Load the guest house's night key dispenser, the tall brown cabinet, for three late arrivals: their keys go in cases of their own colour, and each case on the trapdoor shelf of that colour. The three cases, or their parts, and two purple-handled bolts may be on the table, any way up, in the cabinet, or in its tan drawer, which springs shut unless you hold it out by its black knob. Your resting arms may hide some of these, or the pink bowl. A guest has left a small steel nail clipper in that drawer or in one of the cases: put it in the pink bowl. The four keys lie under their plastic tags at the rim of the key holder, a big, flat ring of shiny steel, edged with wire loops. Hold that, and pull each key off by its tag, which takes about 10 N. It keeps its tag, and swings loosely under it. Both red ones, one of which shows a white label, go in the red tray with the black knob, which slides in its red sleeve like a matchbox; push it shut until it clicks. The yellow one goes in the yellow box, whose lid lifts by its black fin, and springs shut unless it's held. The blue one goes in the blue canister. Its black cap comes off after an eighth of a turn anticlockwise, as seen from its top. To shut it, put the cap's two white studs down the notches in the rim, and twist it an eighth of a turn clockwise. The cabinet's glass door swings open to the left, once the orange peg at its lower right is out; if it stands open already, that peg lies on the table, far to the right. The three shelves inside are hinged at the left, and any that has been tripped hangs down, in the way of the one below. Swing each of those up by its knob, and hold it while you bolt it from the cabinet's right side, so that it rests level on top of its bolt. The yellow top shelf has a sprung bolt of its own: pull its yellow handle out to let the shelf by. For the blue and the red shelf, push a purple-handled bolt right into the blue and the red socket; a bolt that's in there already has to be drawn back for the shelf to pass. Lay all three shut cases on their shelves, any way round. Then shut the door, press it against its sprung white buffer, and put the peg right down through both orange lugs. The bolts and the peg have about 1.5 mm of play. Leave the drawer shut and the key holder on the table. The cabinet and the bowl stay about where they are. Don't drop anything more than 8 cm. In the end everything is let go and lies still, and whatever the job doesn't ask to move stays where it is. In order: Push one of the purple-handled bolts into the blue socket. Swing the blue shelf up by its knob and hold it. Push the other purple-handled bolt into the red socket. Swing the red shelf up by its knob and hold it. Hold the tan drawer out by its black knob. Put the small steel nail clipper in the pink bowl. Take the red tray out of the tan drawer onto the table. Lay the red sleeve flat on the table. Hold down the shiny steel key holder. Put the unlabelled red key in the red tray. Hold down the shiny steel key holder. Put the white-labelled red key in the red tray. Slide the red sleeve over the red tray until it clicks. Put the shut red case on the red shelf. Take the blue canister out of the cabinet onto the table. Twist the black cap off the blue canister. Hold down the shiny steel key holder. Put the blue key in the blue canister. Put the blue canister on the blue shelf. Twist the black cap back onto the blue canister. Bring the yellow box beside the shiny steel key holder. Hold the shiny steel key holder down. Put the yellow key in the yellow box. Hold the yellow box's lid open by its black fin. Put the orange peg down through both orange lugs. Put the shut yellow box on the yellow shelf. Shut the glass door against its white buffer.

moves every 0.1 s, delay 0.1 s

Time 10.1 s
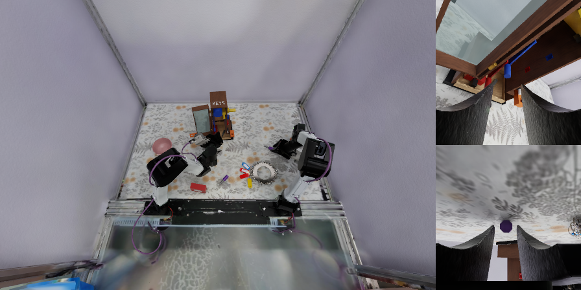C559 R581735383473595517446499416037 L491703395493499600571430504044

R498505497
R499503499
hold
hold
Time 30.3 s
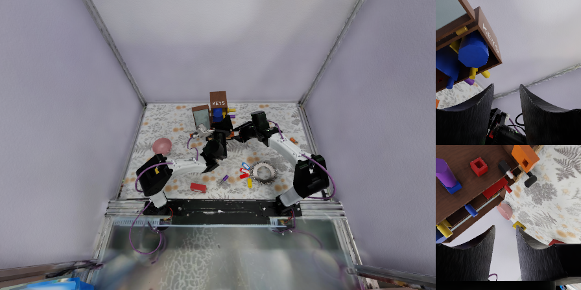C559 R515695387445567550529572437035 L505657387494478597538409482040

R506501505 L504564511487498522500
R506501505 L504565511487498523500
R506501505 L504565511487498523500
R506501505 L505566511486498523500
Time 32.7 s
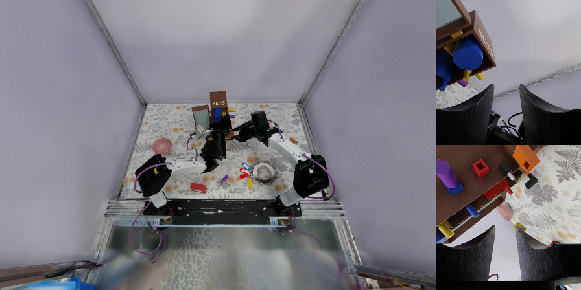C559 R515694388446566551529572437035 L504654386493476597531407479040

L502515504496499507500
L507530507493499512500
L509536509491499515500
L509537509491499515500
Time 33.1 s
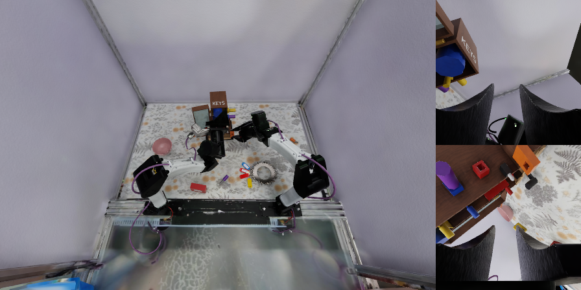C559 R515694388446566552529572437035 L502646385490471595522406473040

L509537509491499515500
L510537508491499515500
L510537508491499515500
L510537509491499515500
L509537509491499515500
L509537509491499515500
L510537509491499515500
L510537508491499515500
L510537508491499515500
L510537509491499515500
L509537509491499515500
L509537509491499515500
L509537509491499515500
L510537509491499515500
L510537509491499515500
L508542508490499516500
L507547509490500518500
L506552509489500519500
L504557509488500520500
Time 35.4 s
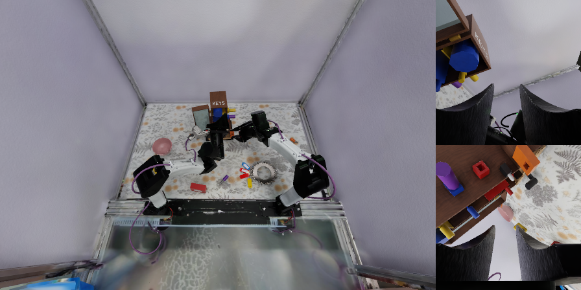C559 R515694388446567552528572437035 L502654385493474596528407477040

L491575511486501525500
L489577510486502525500
L488576509486502525500
L488577508485502524500
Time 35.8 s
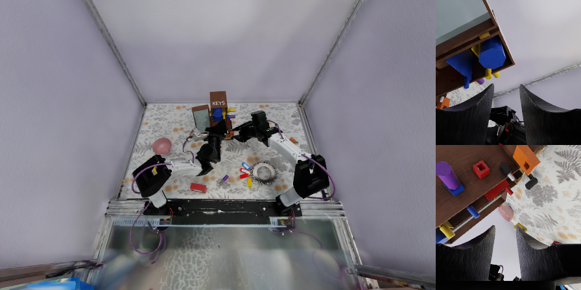C559 R515694388446566552528572437035 L499666387497479598538409482040

L487577508485502524500
L486579507485502524500
L485583507485502525500
L489572506486501522500
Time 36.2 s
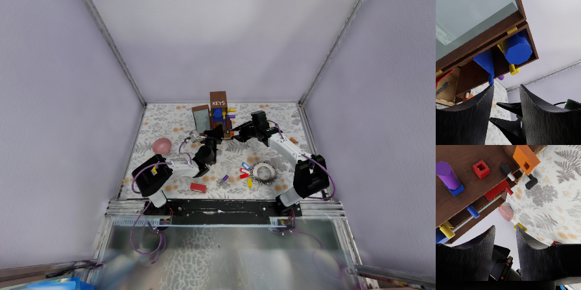C559 R515694388446566552528572437035 L496677388501484599547413486040

L489574506486501523500
L487575505486501523500
L482583505485501525500
L483575504486500523500
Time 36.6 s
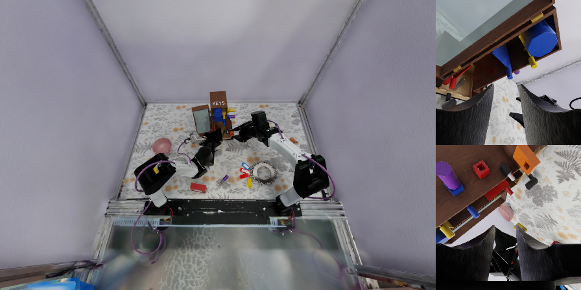C559 R515694388446566552528572437035 L494688389505490599554417489040

L482572503486500523500
L482570502487500522500
L479575502486500523500
L480569501487499521500
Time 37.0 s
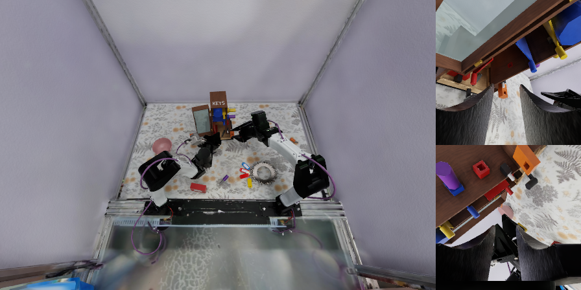C559 R515694388446566552528572437035 L492698390507495600562422492040

L480563500487499520500
L481555499489499518500
L482552499489499517500
L480555498489499518500
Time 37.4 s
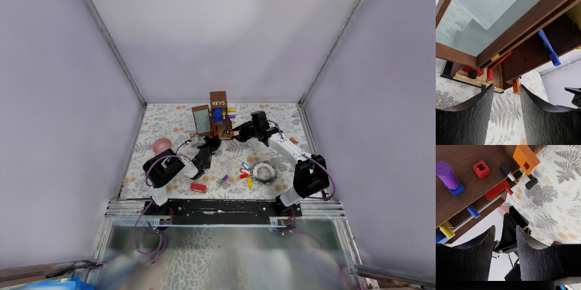C559 R515694388446566552528572437035 L491706391509500600567426494040

L480554498489499518500
L480553498489498517500
L480552498489498517500
L480550497489498516500
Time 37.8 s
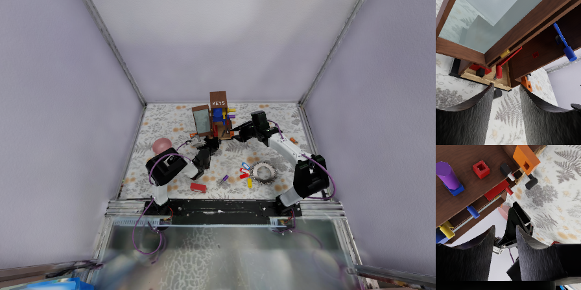C559 R515694388446566552528572437035 L490711392509502600570429495040

L480548496489498516500
L479549496489498516500
L480549496489498516500
L480547496490498515500
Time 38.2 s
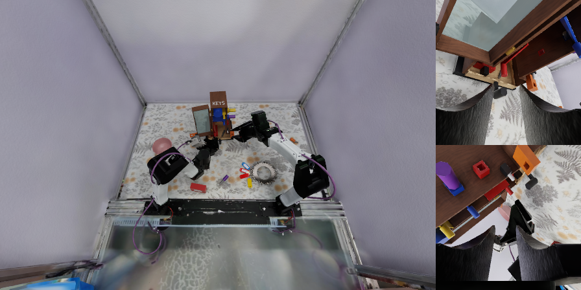C559 R515694388446566552528572437035 L489713392510504599572431495040

L480544495490498514500
L481540495491497514500
L481538495491497513500
L481538495491497513500
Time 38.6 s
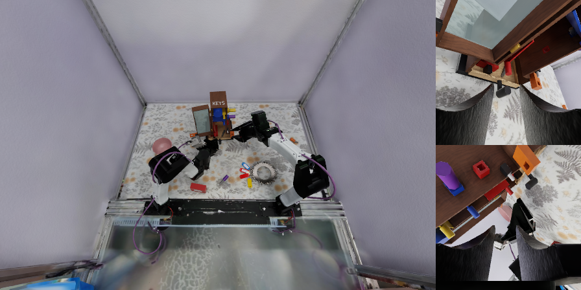C559 R515694388446566552528572437035 L489715392510504599573432495040

L482539495490497513500
L481539495490497513500
L481539495490497513500
L481539495490497513500
L481539495490497513500
L481539495490497513500
L483537496491497513500
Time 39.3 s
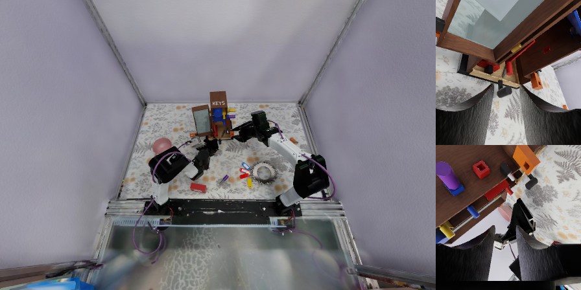C559 R515694388446566552528572437035 L488716392510505599574433496040

L488530497492498510500
L494517498495499507500
L496509498497499504500
L497506499498499503500
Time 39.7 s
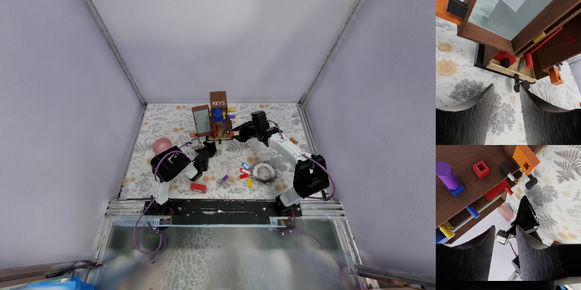C559 R515694388446566552528572437035 L485723391508512599579439501040

L497505499498499503500
L497505499498499503500
L497505499498499503500
L497504499
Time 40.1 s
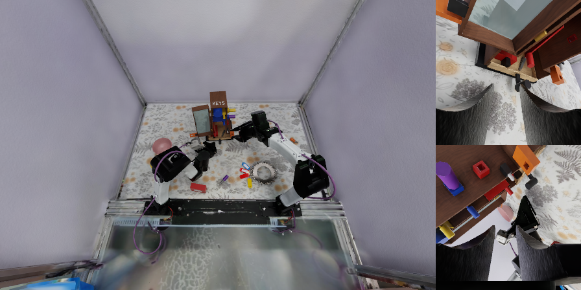C559 R515694388446566552528572437035 L485724391508512599579439501040

L497504499
L498503499
L498502500
L498502500
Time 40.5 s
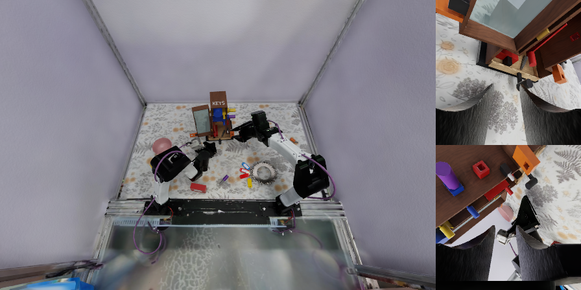C559 R515694388446566552528572437035 L485724391508513599580440502040

L498501500
R498508487496496495500 L498501500
R495516474492493490500 L498501500
R496515475492494490500 L498501500
R494517471491492488500 L498501500
R495518470490492487500
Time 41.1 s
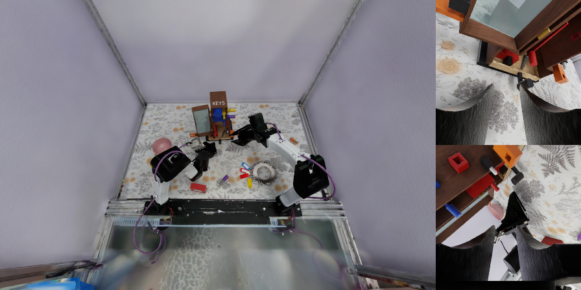C559 R514699382448574544536565433035 L485725391508514599580440502040

R496514477492494489500
R495514473491493487500
R495516471490492486500
R496512479492493488500
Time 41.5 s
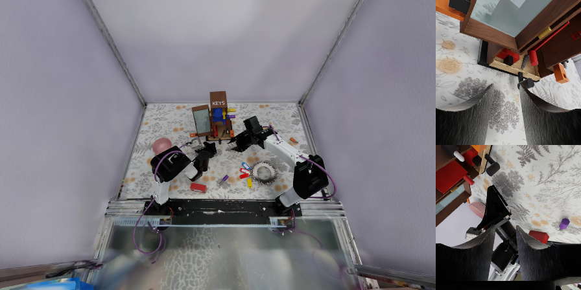C559 R513704372454583533547554430035 L484725391508514599581441502040

R495517475490492486500
R496522471489492484500
R497519477491494487500
R496520472489493486500
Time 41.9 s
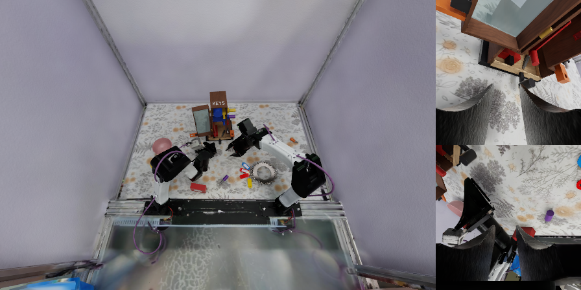C559 R511708363462590522558542430035 L484725391507514599581441503040

R498521471488493485500
R499517478491494487500
R497520472489493485500
R498519469489493485500
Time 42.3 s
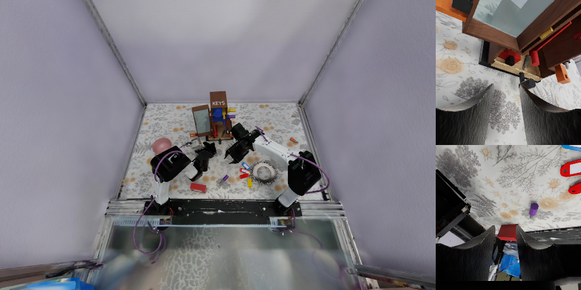C559 R510713354471595510567528432035 L484725391507514599581441503040

R498516477491495487500
R498517475490495487500
R500515479491496487500
R499515480491496488500
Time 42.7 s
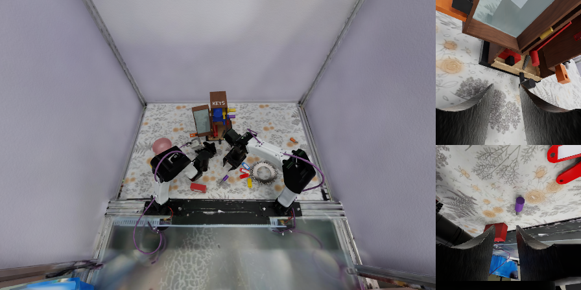C559 R509717346481598500575515436035 L484725391507514599581441503040

R499513483492497489500
R500513488494499491500
R500512493496501493500
R500513495497501494500
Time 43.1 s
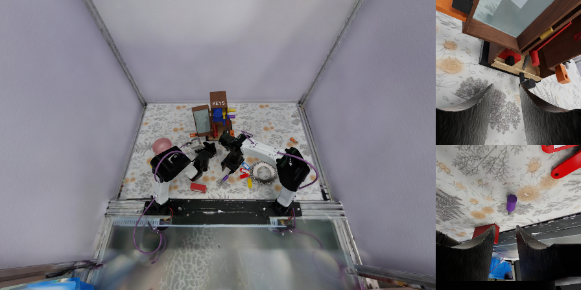C559 R507721341487599494579507439035 L484725391507514599581441503040

R501514496497501495500
R501516495497501494500
R503517494496501494500
R502519493496500494500
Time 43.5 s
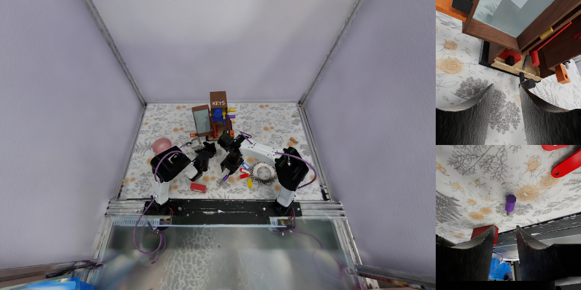C559 R507722340488599494579505439035 L484725391507514599581441503040

R503517494496501494500
R503515495497501495500
R503512496497501495500
R504511497497501495500
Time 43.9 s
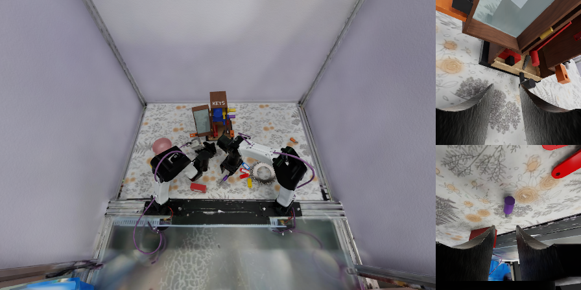C559 R507724340490599493579504439035 L484725391507514599581441503040

R504510497497501495500
R503510497498501495500
R503510497498501495500
R503510497498501495500
R504510497497501495500
R504510498497501496500
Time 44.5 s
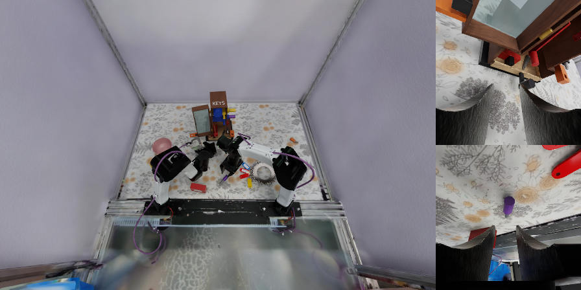C559 R507724339490599493579503439035 L484725391507514599581441503040

R504509498498501496500
R503506498498501497500
R503506498498501497500
R503506498498501497500
R503505498498501497500
R503505498498501497500
R503506498498501497500
R503506498498501497500
R503506498498501497500
R503505498498501497500
R503505498498501497500
R503505498498501497500
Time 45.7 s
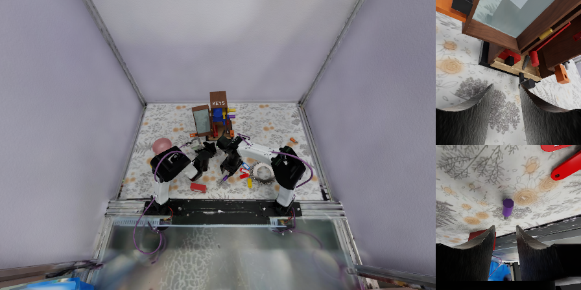C559 R507725339491599492579502439035 L484725391507514599581441503040

R503504498499501497500
R502504498
R502504499
R502504498
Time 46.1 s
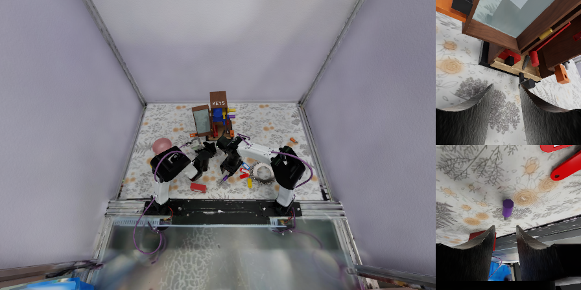C559 R507725339492599492579502439035 L484725391507514599581441503040

R503504498
R503504498
R502511498498501498500
R502518498498502498500
R502523497498503497500
R501523497498504498500
R499519499499504498500
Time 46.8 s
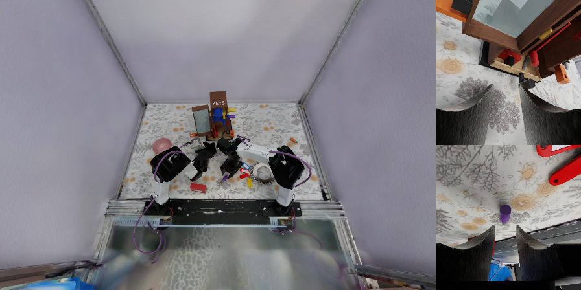C559 R508729339493599491578499438035 L484725391507514599581441503040

R498513500
R498511500
R500512499
R501514498499502498500
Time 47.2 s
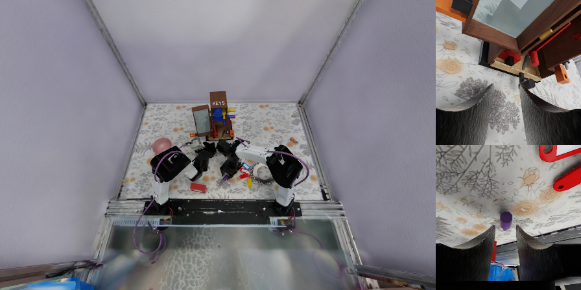C559 R507732339493599491577500436035 L484725391507514599581441503040

R502515498499502498500
R501514498
R501510499
R500507499
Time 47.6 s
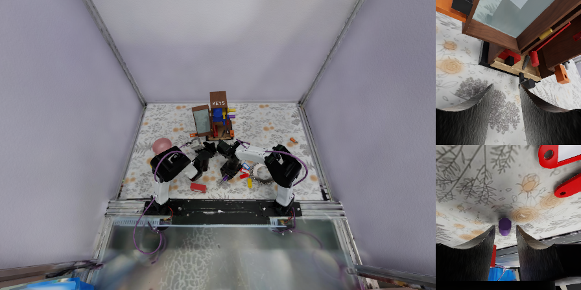C559 R507735338493599491576499435035 L484725391507514599581441503040

R501505499
R502505498
R502505498
R502505498
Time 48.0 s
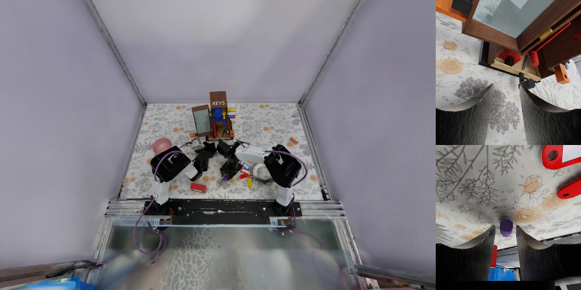C559 R507736339492599491576500435035 L484725391507514599581441503040

R503505498
R503505498
R503505498
R503505498
R503505498
R502505498
R502503498
R501501498
hold
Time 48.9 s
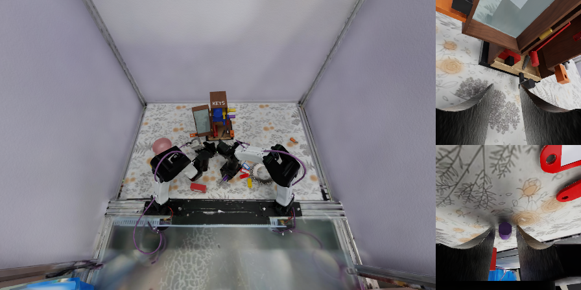C559 R507737338494599491575499434035 L484725391507514599581441503040

hold
R501500499500501500464
R501500499500501500464
R501500500500500500477
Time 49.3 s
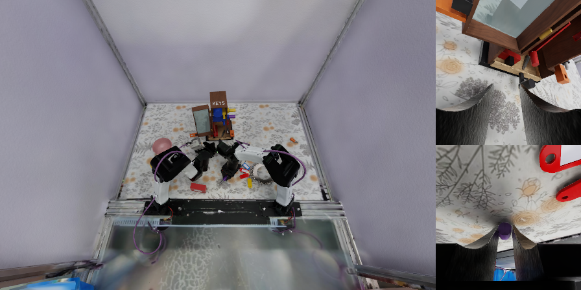C559 R507737338494599491575498434020 L484725391507514599581441503040

R500499500500500500483
R500499500500500500483
R501499500500500500483
R500499500
hold
R498485502501500501490
R496470504502500502490
R494470505502500503490
R494456505502500503490
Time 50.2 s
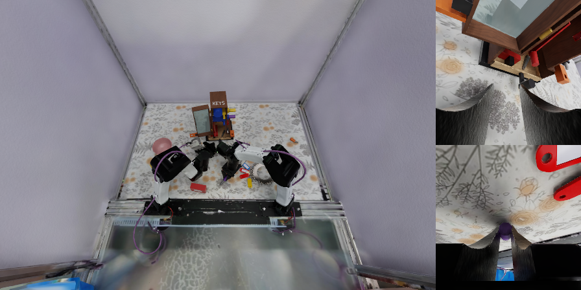C559 R507736338495599490575497434018 L484725391507514599581441503040

R496447504502500503490
R498439502502500503490
R508450513507504506490
R519466524511508508490
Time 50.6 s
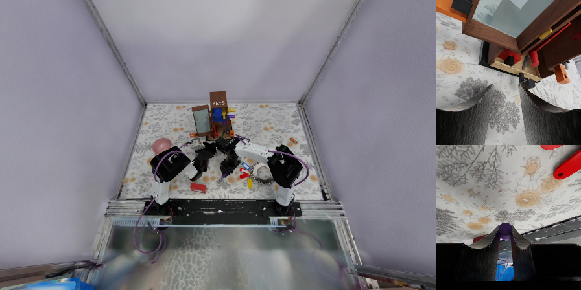C559 R506726340493599492575500434018 L484725391507514599581441503040

R519480522509507507490
R520485531512509509490
R513485538516509511490
R513482544520509514490
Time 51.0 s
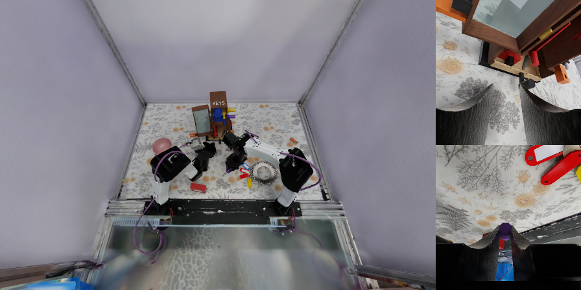C559 R512721345488599499568507427018 L484725391507514599581441503040

R513476551523510516490
R511474555524510517490
R509474555525509518490
R504478542519505514490
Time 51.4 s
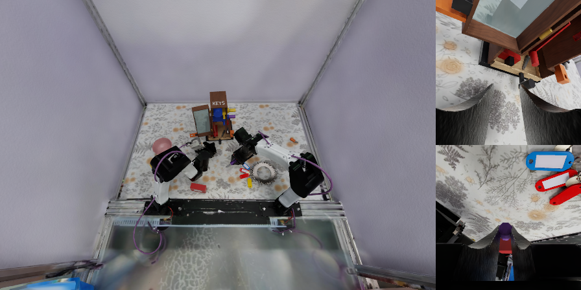C559 R518719357478596517556526422018 L484725391507514599581441503040

R503477541519504513490 L510488499503497495500
R501475543520504513490 L519476499505494491500
R502476541519504513490 L523472499506492489500
R505475546519505513490 L523471499506491488500
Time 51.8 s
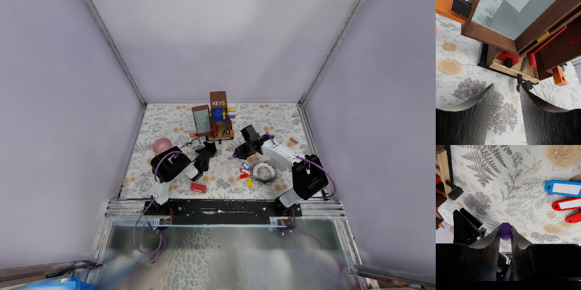C559 R522718367473591531547540421018 L486722391505512599579439503040

R504474550520505514490 L515478500504489490500
R503475548519504513490 L507487500502488492500
R503476549520504513490 L502493508501490495500
R503476551520504513490 L499497514501491496500
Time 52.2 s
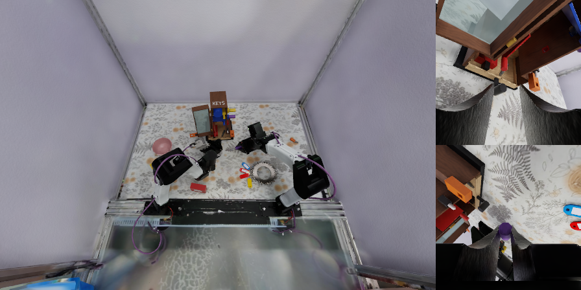C559 R526715379469584545536554424018 L492714391499505600572431504040

R503478550519503512490 L498502517500493498500
R504475552519504513490 L497507513499495500500
R503471553520504513490 L496514508497496502500
R503467555521505514490 L497516503496497502500
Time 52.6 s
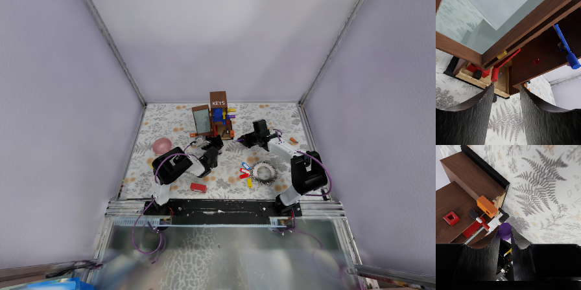C559 R529714391467576556526565429018 L492710395495502600568427505040

R503466554522505513490 L499516502496498502500
R502465551521505513490 L499515502497498502500
R501463546520504512490 L499514502497498502500
R500462541519503511490 L499513502497498502500
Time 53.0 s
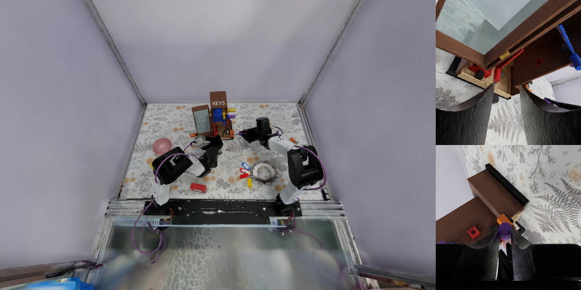C559 R532714403466567566516573434018 L492711395494503600568427506040

R499462536518502509490 L499513502497498502500
R494462531517500508490 L499514502497498502500
R490463526515500507490 L498514501497498502500
R488464524514499506490 L498515501497498503500
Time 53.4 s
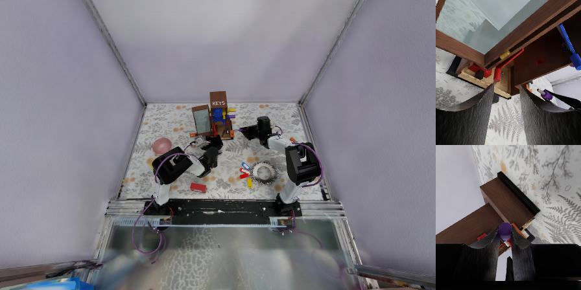C559 R532714408466561571510578438018 L492711395494503600568427506040

R486465521513499506490 L497515500497498503500
R486467521513500505490 L497516500497498503500
R484468519513499505490 L497517499497498503500
R486468518512500505490 L497517499497499503500
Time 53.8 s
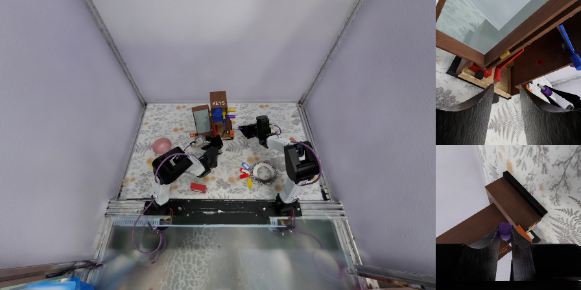C559 R530713410465559573507579440018 L492711395494503600568427506040

R491467518512500504490 L497517499497499503500
R494467518512500504490 L497517499497499503500
R495467517512500503490 L497517499497499503500
R495468517511500503490 L497517499497499503500
